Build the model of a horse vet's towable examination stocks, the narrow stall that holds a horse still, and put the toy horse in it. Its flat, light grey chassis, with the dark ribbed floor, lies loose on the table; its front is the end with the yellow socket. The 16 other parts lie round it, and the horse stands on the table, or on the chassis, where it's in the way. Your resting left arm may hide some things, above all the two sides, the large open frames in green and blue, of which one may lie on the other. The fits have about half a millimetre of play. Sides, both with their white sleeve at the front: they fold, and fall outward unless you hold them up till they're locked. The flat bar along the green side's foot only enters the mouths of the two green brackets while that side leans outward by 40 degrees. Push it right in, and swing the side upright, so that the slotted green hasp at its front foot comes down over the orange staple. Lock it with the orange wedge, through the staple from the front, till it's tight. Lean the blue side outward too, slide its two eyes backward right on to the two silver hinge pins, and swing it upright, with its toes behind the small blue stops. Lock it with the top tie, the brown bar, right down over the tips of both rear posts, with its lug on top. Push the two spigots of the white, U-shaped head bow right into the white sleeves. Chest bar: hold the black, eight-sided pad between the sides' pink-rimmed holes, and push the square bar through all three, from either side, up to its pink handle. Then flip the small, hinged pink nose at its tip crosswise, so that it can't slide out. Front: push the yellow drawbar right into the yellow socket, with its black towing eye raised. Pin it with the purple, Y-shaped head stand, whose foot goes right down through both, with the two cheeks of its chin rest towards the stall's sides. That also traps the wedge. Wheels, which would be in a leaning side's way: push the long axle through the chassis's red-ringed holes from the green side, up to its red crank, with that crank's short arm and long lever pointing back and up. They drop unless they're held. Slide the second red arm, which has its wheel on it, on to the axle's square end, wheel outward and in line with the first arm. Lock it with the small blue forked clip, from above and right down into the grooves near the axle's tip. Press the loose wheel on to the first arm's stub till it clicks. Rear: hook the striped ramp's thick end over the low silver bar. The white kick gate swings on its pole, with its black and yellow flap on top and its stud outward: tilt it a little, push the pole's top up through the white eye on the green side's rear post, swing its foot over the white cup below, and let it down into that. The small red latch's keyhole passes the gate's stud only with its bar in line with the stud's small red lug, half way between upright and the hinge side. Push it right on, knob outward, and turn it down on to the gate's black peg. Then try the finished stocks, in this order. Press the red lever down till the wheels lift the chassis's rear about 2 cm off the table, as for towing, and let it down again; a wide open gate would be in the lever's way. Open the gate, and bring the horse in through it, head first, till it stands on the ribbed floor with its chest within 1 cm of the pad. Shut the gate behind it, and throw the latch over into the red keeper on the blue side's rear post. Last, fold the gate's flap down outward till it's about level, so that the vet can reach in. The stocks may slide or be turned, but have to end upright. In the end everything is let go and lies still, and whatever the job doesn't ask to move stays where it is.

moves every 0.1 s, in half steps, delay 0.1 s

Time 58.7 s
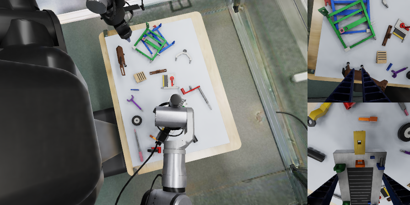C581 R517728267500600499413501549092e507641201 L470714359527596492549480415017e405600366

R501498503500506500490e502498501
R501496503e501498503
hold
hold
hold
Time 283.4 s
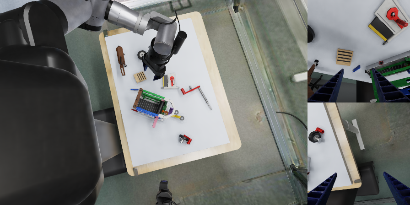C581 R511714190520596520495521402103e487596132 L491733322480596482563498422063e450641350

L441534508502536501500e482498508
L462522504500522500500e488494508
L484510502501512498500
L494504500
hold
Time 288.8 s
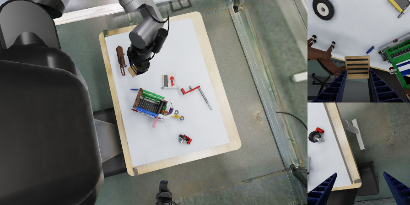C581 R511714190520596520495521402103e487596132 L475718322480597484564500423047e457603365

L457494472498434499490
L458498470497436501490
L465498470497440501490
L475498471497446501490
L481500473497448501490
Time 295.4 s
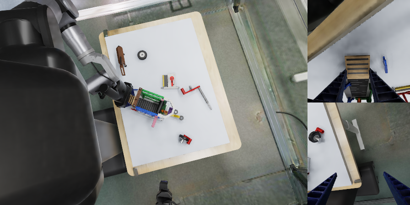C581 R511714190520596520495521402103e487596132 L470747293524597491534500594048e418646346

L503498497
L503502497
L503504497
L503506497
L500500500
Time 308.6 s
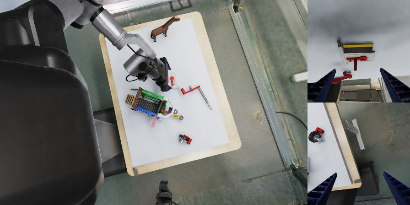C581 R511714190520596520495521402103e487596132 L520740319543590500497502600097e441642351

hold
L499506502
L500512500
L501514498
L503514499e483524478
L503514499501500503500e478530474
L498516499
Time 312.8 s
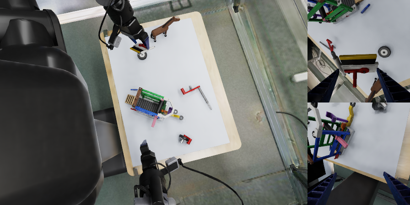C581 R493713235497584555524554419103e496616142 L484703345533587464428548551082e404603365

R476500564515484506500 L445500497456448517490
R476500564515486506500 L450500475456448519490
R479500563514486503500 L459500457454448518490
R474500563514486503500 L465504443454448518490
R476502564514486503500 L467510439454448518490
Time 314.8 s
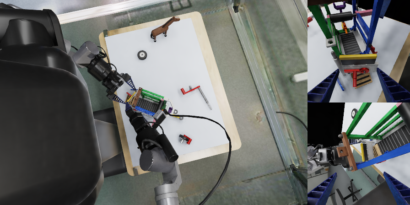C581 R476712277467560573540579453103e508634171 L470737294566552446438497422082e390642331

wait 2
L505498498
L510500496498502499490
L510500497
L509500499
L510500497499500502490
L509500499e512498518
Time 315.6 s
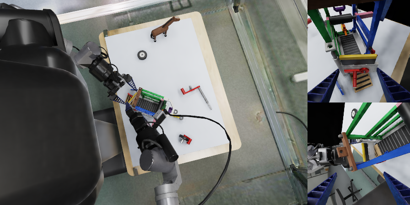C581 R476712277467560573540579453103e508634171 L472737293566551445438496422082e391642332

L504500502e509498515
hold
hold
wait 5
L500496500
L503494499
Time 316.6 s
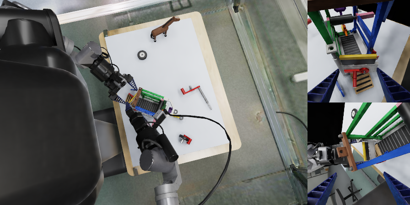C581 R476712277467560573540579453103e508634171 L473737293565552445437496422082e392642334

L501492498
L501490498
L501488498
L502486496
L501488498
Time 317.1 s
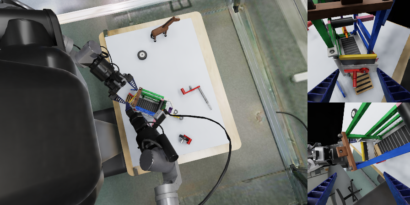C581 R476712277467560573540579453103e508634171 L473735293565552445437496422082e392641335

L501494498
hold
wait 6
L502496501500502496490
L503492499499502493490
L504496502499500493490
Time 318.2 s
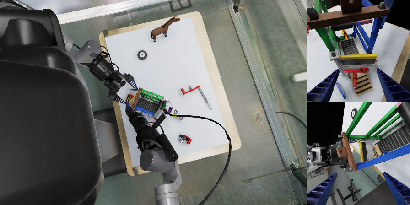C581 R476712277467560573540579453103e508634171 L474733293566550444437497423082e391640335

L504498500496498494490
L506498500497498492490
L506498502497500492490
L506498502497500492490
L508498501497500492490
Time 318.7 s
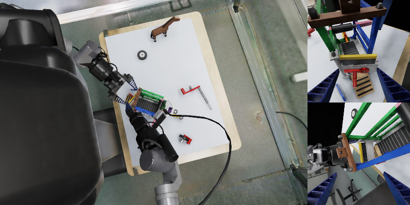C581 R476712277467560573540579453103e508634171 L474733292568545443436499423082e391642332

L506500500496498494490
L506504502
L506508502
L505510504
L505504504
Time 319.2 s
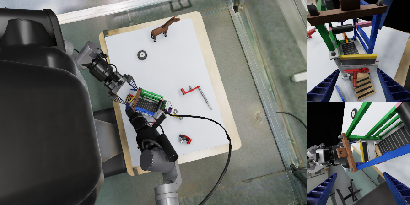C581 R476712277467560573540579453103e508634171 L474735292570542442437499423082e392645329

L503500503
L504500502
L504500502
L503500503
L503498503
L503498503
L503498503
L503500503
L503500503
L504500502
L504500502
L504500502
L504500502
L504500502
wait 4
L500500500501500498514
L500498500501500498508
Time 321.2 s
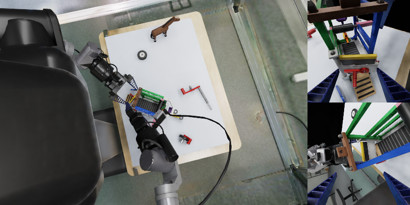C581 R476712277467560573540579453103e508634171 L475735292570542443437500422082e393645329

L498498499500500500506
L496500498
L484496508
L474490515
L470478520
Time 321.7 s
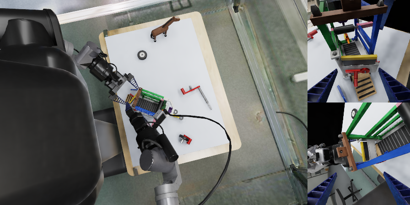C581 R476712277467560573540579453103e508634171 L474734293571541443437500422090e392644329

L468468519
L475470514
L484478507
L492488503
L493498501
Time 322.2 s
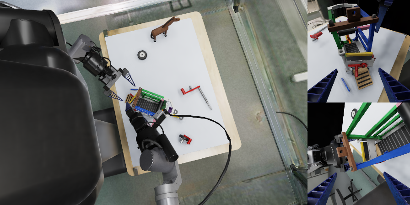C581 R476712277467560573540579453103e508634171 L470727297571541443437500422090e387639332

L494500500
L494500498
L496502498
L496502500
L496502500
L494502498
L494502498
L494502500
L494502500
L494502498
L496500498
L496500498
L494502498
L494502500
L494502500
L494502498
L494502498
L494502500
L494502500
L494502498
L496502498
L496502498
L496502498
R502500496 L485502500510510497460
R504500491498502499500 L475502503520520493460
R506502485496504498500 L462500508533536488460
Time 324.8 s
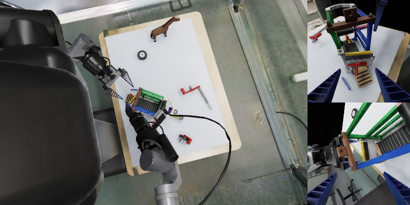C581 R476712277467561573539578452103e508634171 L468727297569543441433505426066e387637333

R505500483496504498500 L454500512544546481463
R509498478496504498500 L449500514545550479475
R511498472494506498500 L448500511542552481490
R515500463492508499500 L450500512541554478500
R513500458490508498500 L449500509541556478500
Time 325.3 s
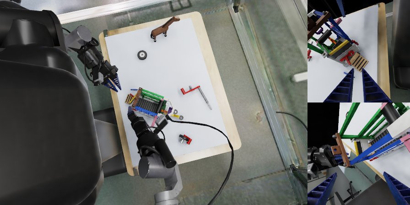C581 R479712271472564571538576447103e508631166 L456728301550557435414541469019e385630340

R518500456491510496500 L448500511539558479500e505460536
R515496457493510497500 L448498511537558478500
R516498455490510498500 L444500510534560479500
R515498457490510498500 L443500507532560481500
R515498457491510496500 L449500509528562479500
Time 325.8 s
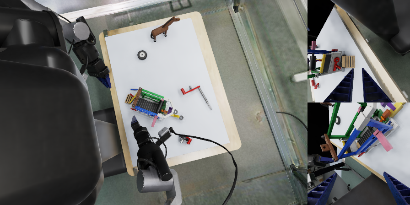C581 R483713260480571567534569437103e505627157 L443728304528572437426558533019e386620348

R516498455491510496500 L447498509526562478500
R515498457493510497500 L451498510526562478500
R516498455491510496500 L452500506525564480500e518466529
R516498455490510498500 L461500506522564477500e521472528
R517498457490510498500 L469498502519564475500
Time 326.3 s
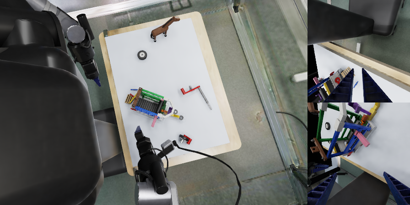C581 R488713248488578562530562428103e500623149 L432729308510583446472555579019e389613354

R518500456491510496500 L480498502519564475500
R516498455491508496500 L490498503518564473500
R517498453490510498500 L496498500516564472500
R518498456491510496500 L496498500516564472500
R516500455491510496500 L497498501516564472500
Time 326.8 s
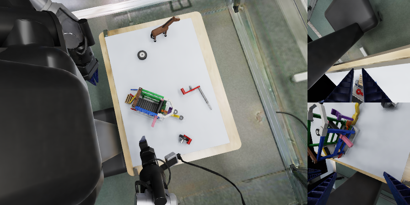C581 R492713237495583556524555420103e496617143 L428729310503591458536539585019e392609357

R516500455490510498500 L497498501516564472500
R516500455490510498500 L496498500515564474500
R518498456491510496500 L494498500516566476500
R516498455491510496500 L494498500516566476500
R518498456491510496500 L496498500516564476500
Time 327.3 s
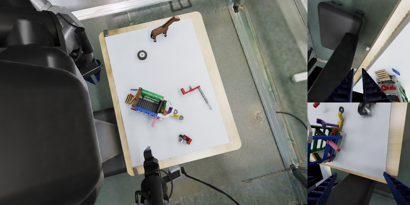C581 R497713224503588547517546413103e493611138 L429729311506596471589508545019e392609358

R516500455491510496500 L497500501516564476500
R516500455491508496500 L503498499516564476500
R516498455490508498500 L512498496516564476500
R519498454490510498500 L522498494517564474500
R518498456491510496500e483484489 L533500494518562473500
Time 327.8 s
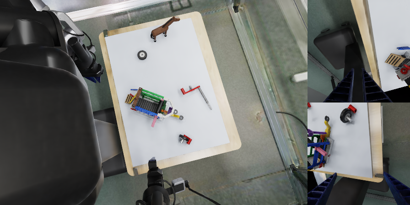C581 R501713213509591540511539408103e490606135 L432729312513597481599485492019e392609357

R516500455489510495500e483486489 L538500492518560471500
R516500455490512498500 L547498491521562470500
R518498456490510498500 L549498490522560472500
R518498456491510496500 L553498491525560471500
R518500456491508496500 L551500491527560472500
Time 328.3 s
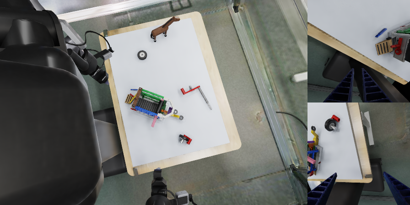C581 R506713202514594530503530405103e487602133 L444729311531594488570468436019e392614355

R514500460492508499500 L551500491528558473500
R517500464493508497500 L552502493530558473500
R513500469493508497500 L552506493534556475500
R509500471493506497500 L555512492536554476500
R508500480494504498500 L556538490531542482500
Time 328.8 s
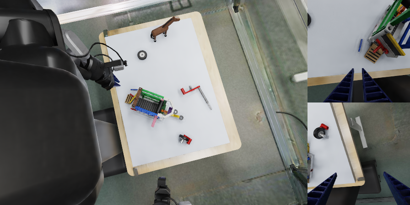C581 R509714193518596523497524403103e486598132 L459729309549587492517481403019e394623353

R507500483 L555564492527530487500
R507498488498502499500 L541556495521520491500
R506498485 L522540498512512496500
R503500493 L508520501507504499500
R502500494 L502506501
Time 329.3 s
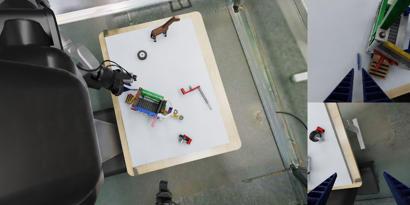C581 R511713190520596520495522402103e486597132 L471740308556583497495499400019e399636347

L496502500
L494502500
L494502500
L496502500
L496502500
L496502500
L496502500
L496502500
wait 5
L500504500498500495500
L503510499498500488500
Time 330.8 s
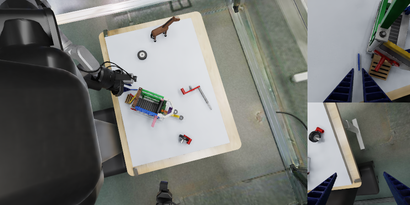C581 R511713189520596520495522402103e486597132 L470740307557582497495500400019e399637346

L500514500499498487500
L499510502499498493500
L498510504499500493500
L506510500498500488500
L497516501498498488500
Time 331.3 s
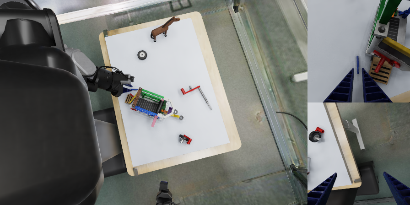C581 R511713189520596520495522402103e486597132 L471743307565576495495499400019e394639340

L498508504499498493500
L498510506
L507510503
L508512501
L507512503
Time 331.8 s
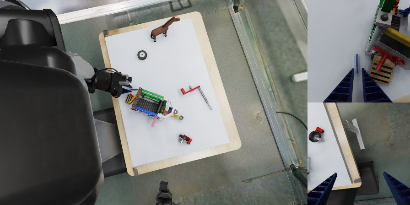C581 R511713189520596520495522402103e486597132 L471746307568573495495498400019e391640334

L508512501
L507508503
L506506502
L506508502
L506504500
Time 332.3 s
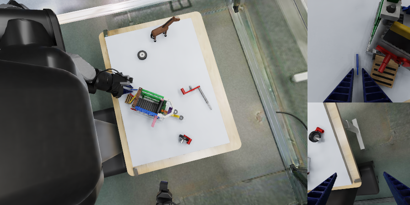C581 R511713189520596520495522402103e486597132 L471748307568573495495498400019e392642333

L506500502
L506498502
L504500502
L504500502
L504498502
L504498502
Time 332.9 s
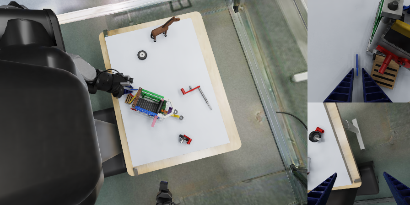C581 R511713189520596520495522402103e486597132 L472749307568573495495498400019e392643333

L504498502
L504498502
L504498502
L504498502
L504498502
L504498502
L504498502
hold
L502500501500500500480
L502500501500500500480
L502500501501500498493
hold
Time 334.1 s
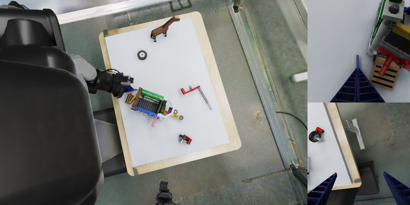C581 R511713189520596520495522402103e486597132 L473748307568573495495498400004e392643333

hold
hold
hold
R499498508501500498460 L500478500
R496496516503498497460 L501454503
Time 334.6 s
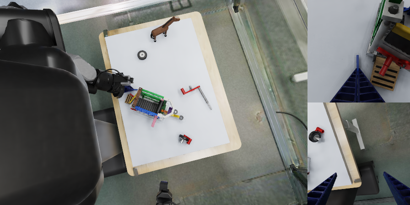C581 R511713189520596520495521402096e485597132 L472748307568573496496498400004e392642334

R491490533510494497460 L532428502500516494497
R489488543514492497460 L559414503503530488497
R487484553516490493467 L586406507504536484496
R483482558518488492483 L589410504502540484496
R479480567522486494495 L593408505503542482496
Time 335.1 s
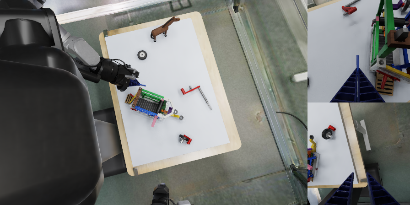C581 R509711198522593530502531405028e484597131 L484729309571568483475502403004e399632350

R480480565520488493500 L591408509506540481496
R482480566520488493500 L593408510506540481496
R479480567522488494500 L591410511506540481496
R482478566520488493500 L591414505506548479496
R480478565520488493500 L589422499507554477496
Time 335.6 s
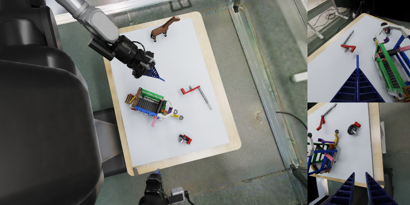C581 R504706214524584549516546413025e482601131 L507706311570557458442512420004e416621364

R482478566520488493500 L569450485511560472496
R481480563520488493500 L549478470510562470496
R482478566522486494500 L536494460507562473496
R483480564520488493500 L537496461509562471496
R486482561518488492500 L521498448509564471496
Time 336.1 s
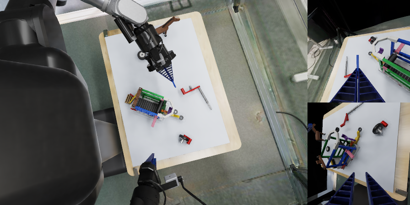C581 R499701230522572566528560425025e480608131 L520698302549547426413535465004e429628362

R483480562520488493500 L501500438509566473496
R485480559520488493500 L468502420509564473496
R483482558520488493500 L448500405509562473496
R486484550516490493500 L430500396508562475496e548500487
R488486545513492495500 L431496394506562474496e553496487
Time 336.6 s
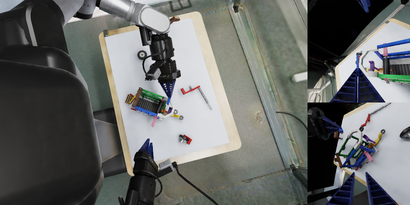C581 R495696245518558579540569440025e479616133 L513698283511546412421558520004e445635356

R492488536512492496500 L430498407506554479496
R494490530510494496500 L434498417505546483496
R496494520506496496500 L450498443502528490496
R496494516 L465496464500514496496
R499498508 L482500486
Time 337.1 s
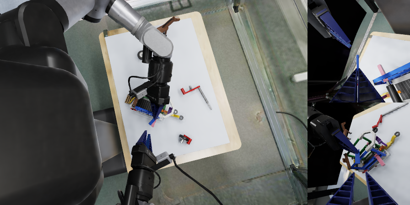C581 R493694252516551584545572448025e479621135 L498698263485550415443567549004e454635353

R500496506 L491500494
R500496504
R500496504
R498496504
R498498504
R498498504
R498498504
R498498504
R498498504
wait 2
R499502513502502501500
R500508522
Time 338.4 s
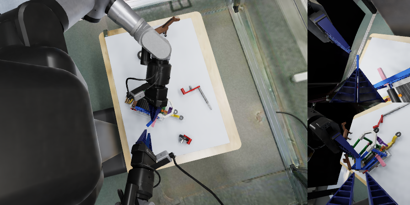C581 R493694253516551585545573448025e480623136 L497698262484550415444567549004e454635353

R505512524
R506514522500502500500
R505512519
R505510515
R503506508
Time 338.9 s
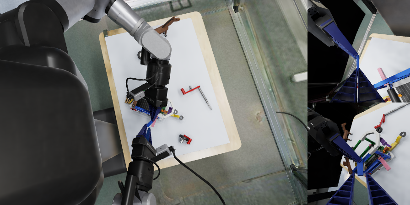C581 R493696259517550585544573448025e480628139 L497698262484550415444567549004e454635353

hold
hold
hold
R503502499499500502475
R503500499499500502475
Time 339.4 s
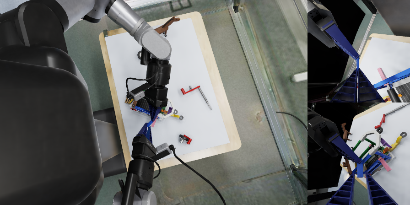C581 R493697260517550585544573448019e480629140 L497698262484550415444567549004e454635353

R503500499500500500488
R503500499500500500489
R503500499500500500489
R503500499500500500489
L501498503500500500514
L502496505500500500509
L503488519500500500506
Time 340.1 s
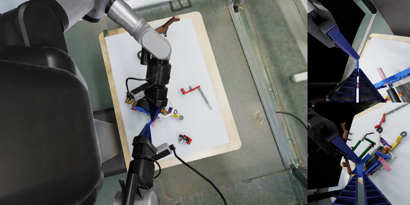C581 R494697260516550585544573448012e481629140 L497698262484550415444567550010e454635354

L508480529
L511478532
L511478532
L509486521
L508496507
